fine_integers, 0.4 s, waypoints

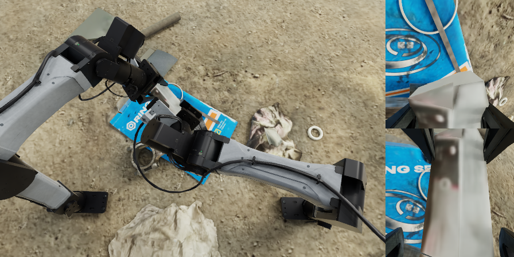R 270 64 194, 77 25 -60, 58 -67 46, 82. L 342 117 201, 17 -43 -89, 58 -68 45, 54. Camera 61 0 725, 29 1 -96, 3 -100 -1
27042,6401,19430,24071,12000,13396,8200,34193,11745,20145,25129,8711,322,5403

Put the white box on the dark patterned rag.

27793,6461,18846,24082,11913,13367,7459,34210,11765,20144,25127,8718,324,5166
